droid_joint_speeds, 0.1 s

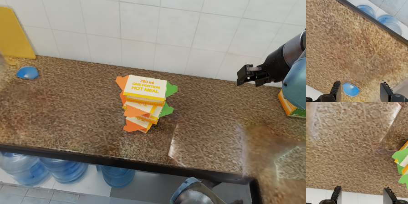R joints 44 -127 111 -95 -69 -42, 372 -363 414, 48 2 -88, -1 100 2, 57. L joints 108 -113 105 -109 -99 -5, 379 527 416, 47 -1 -88, -33 92 -19, 54. Camera -25 -14 772, 66 -11 -75, -7 -99 9

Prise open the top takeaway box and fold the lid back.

[0.00, 0.00, 0.00, 0.00, 0.00, 0.00, 0.81, -0.02, -0.02, 0.01, -0.02, 0.04, -1.82, 0.86]
